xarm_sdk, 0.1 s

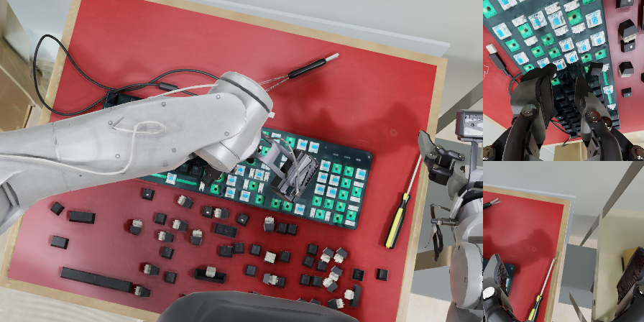R 464 -249 155, 82 12 -57, 15 -99 1, 121. L 382 69 70, 0 -1 -100, -92 38 0, 18. Camera 194 16 1222, 16 3 -99, 19 -98 0
right.set_servo_cartesian([463.6, -249.0, 155.1, 179.2, -55.5, 9.3])
right.set_gripper_position(850)
left.set_servo_cartesian([382.3, 68.6, 70.0, -179.8, -0.8, -112.5])
left.set_gripper_position(124)

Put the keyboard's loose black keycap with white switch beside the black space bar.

left.set_servo_cartesian([352.9, 88.8, 58.8, -179.8, 0.1, -112.2])
left.set_gripper_position(117)
